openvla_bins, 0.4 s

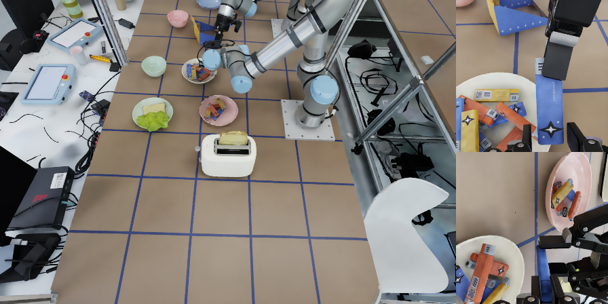R -69 -521 1251, -29 93 22, 3 24 -97, 12. L -77 -454 1259, -3 -27 96, 100 3 4, 38. Camera 999, 5 -49 -87

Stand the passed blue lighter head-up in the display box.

126 113 137 136 125 128 0 129 141 121 124 129 124 110
